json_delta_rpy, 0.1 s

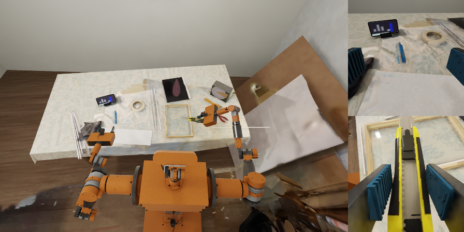R 581 -181 133, 11 68 -72, 99 -16 0, 34. L 445 497 186, 92 2 -39, 3 -100 2, 88. Camera -180 4 1348, 54 1 -84, 3 -100 1

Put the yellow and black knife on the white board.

{"right": {"position": {"x": -0.3, "y": 1.4, "z": 0.2}, "grip": 0.00}}
